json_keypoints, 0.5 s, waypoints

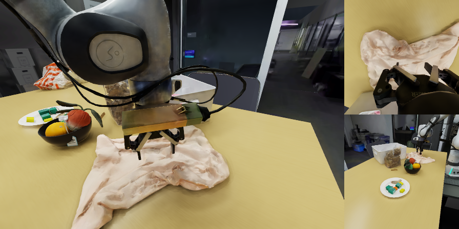R 398 -171 63, 2 1 -100, -64 77 -1, 87. Camera 153 -347 341, 79 40 -46, 44 -90 -2
{"arm": {"points": [396.2, -171.7, 182.5, 432.9, -212.0, 62.9, 363.8, -129.8, 62.2]}}

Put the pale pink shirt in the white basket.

{"arm": {"points": [402.0, -174.7, 133.8, 424.6, -200.3, 13.9, 380.3, -149.2, 13.7]}}
